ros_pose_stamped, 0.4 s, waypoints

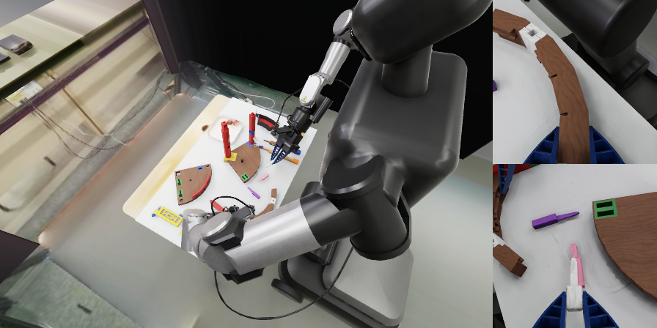R 241 -70 85, 20 70 -69, 88 -44 -19, 12. L 209 184 22, -50 -59 -63, -77 64 0, 22. Camera 104 436 910, 24 -45 -86, -88 -47 0
right_pose: {position: {x: 0.2406, y: -0.0699, z: 0.0852}, orientation: {x: -0.801, y: -0.449, z: -0.282, w: 0.277}}
right_gripper: {position: 0.0121}
left_pose: {position: {x: 0.2089, y: 0.1838, z: 0.0220}, orientation: {x: 0.384, y: -0.818, z: 0.181, w: 0.388}}
left_gripper: {position: 0.0219}

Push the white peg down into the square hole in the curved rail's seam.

right_pose: {position: {x: 0.2397, y: -0.0623, z: 0.0901}, orientation: {x: -0.911, y: -0.105, z: -0.153, w: 0.367}}
right_gripper: {position: 0.0000}
left_pose: {position: {x: 0.2092, y: 0.1830, z: 0.0223}, orientation: {x: 0.388, y: -0.816, z: 0.182, w: 0.388}}
left_gripper: {position: 0.0000}
